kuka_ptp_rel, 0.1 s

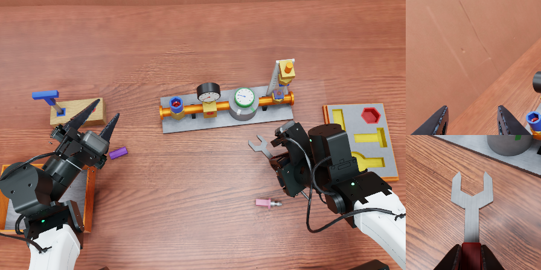R joints 19 71 32 -16 -17 -8, 264 -113 90, 42 44 -79, 55 -82 -17, 15. L joints 21 65 19 50 55 30, 322 226 263, 82 -56 4, -45 -71 -54, 38. Camera 37 41 896, 35 1 -94, -3 -100 -2

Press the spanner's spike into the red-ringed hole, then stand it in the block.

R: PTP_REL {A1 1.01, A2 -1.11, A3 1.58, A4 -3.52, A5 -1.12, A6 2.30}
R: GRIP(0.0)
L: PTP_REL {A1 -0.87, A2 0.21, A3 0.15, A4 1.59, A5 0.88, A6 0.13}
L: GRIP(39.3)
